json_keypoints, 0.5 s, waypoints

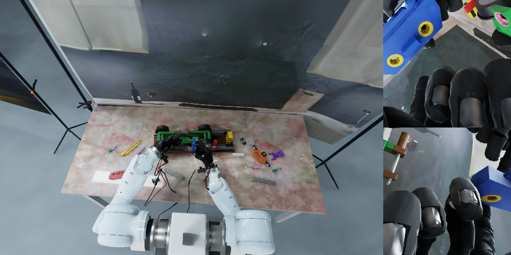R 443 -5 238, 10 85 52, -99 13 -1, 46, tips -42 -110 201, -13 -168 194, -7 -127 125, 12 -123 117, 18 -112 91. L 444 31 265, -13 -99 -1, 99 -13 -1, 63, tips -35 108 216, -9 178 211, 4 121 123, 13 120 110, 28 119 94. Camera -91 -23 1274, 54 3 -84, 5 -100 0
{"right": {"points": [430.3, -106.8, 175.9, 475.3, -9.0, 238.2, 410.3, -0.5, 237.3], "thumb": [-41.9, -110.5, 201.3], "index": [-13.1, -167.8, 193.8], "middle": [-6.5, -127.1, 124.5], "ring": [12.3, -123.0, 116.7], "little": [18.3, -112.1, 91.2]}, "left": {"points": [460.0, 150.3, 266.8, 485.6, 25.9, 264.7, 403.2, 36.7, 265.7], "thumb": [-34.5, 108.4, 215.8], "index": [-8.8, 178.2, 210.6], "middle": [4.2, 120.8, 123.3], "ring": [12.6, 119.8, 109.9], "little": [28.4, 118.7, 94.2]}}

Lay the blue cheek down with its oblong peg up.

{"right": {"points": [430.4, -106.7, 176.1, 452.8, -5.9, 238.1, 432.9, -3.3, 237.8], "thumb": [-42.1, -110.6, 201.3], "index": [-13.3, -168.0, 193.9]}, "left": {"points": [455.6, 118.0, 267.5, 481.7, -6.5, 266.1, 398.0, 4.5, 266.8], "thumb": [-34.3, 108.6, 215.8]}}
